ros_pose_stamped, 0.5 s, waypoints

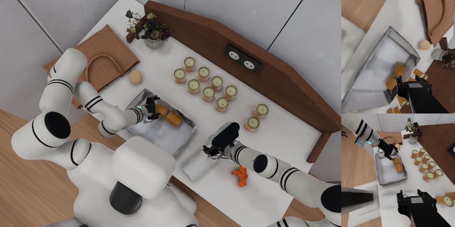R 288 -92 176, 11 43 -89, 97 -25 0, 59. L 295 175 104, 57 -5 -82, 70 55 45, 59. Camera 76 -66 1118, 22 17 -96, 59 -81 -1
right_pose: {position: {x: 0.2879, y: -0.0920, z: 0.1759}, orientation: {x: -0.771, y: -0.594, z: -0.181, w: 0.142}}
right_gripper: {position: 0.0592}
left_pose: {position: {x: 0.2947, y: 0.1748, z: 0.1037}, orientation: {x: 0.457, y: 0.838, z: 0.120, w: 0.272}}
left_gripper: {position: 0.0590}

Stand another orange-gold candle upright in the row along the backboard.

right_pose: {position: {x: 0.2879, y: -0.0921, z: 0.1757}, orientation: {x: -0.771, y: -0.594, z: -0.181, w: 0.142}}
right_gripper: {position: 0.0604}
left_pose: {position: {x: 0.2634, y: 0.1811, z: 0.0859}, orientation: {x: 0.595, y: 0.758, z: 0.166, w: 0.210}}
left_gripper: {position: 0.0601}
